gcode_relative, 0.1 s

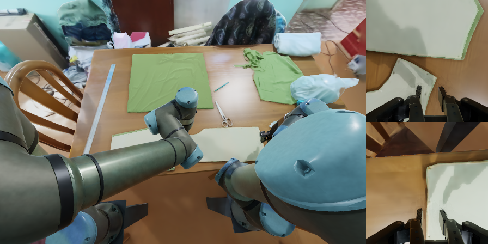R 293 -463 43, 0 0 -100, 7 100 0, 30. L 364 -52 36, 0 0 -100, 99 15 0, 31. Camera 73 0 757, 44 -7 -90, -8 -100 3

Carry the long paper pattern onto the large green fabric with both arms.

T1 G91 G1 X0.1 Y-0.3 Z-0.5 A0.0 B0.0 C0.0 S30.3
T2 G91 G1 X-0.1 Y0.0 Z-0.7 A0.0 B0.0 C0.0 S31.0
